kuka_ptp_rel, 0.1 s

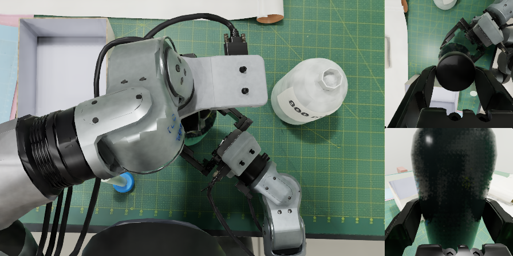R joints 4 -6 6 -39 5 17 46, 235 -21 138, 62 78 -1, 78 -62 -1, 70. L joints -151 35 -91 12 -82 77 -57, 234 -22 267, 4 -28 -96, -99 -11 -1, 47. Camera 149 2 784, 10 -4 -99, 3 -100 5

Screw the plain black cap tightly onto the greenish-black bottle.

R: GRIP(28.2)
L: PTP_REL {A1 -0.19, A2 -0.04, A3 -1.13, A4 -0.57, A5 0.09, A6 -1.55, A7 -0.72}
L: GRIP(3.4)
